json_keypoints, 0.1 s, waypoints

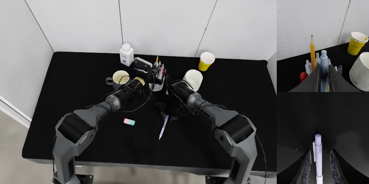R 295 -89 21, -13 5 -99, -37 -93 0, 25. L 477 -23 162, 78 -55 -30, -53 -84 15, 9. Camera -48 51 900, 48 0 -88, 2 -100 1
{"right": {"points": [310.4, -94.3, 139.7, 303.0, -67.9, 20.8, 286.6, -109.8, 21.0]}, "left": {"points": [383.3, 42.6, 198.3, 469.1, -35.4, 164.1, 484.6, -10.8, 159.6]}}

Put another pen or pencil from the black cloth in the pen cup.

{"right": {"points": [309.2, -94.9, 130.1, 303.3, -66.4, 11.4, 286.5, -109.4, 10.9]}, "left": {"points": [383.2, 38.7, 181.5, 468.9, -38.6, 146.1, 483.0, -16.6, 142.2]}}
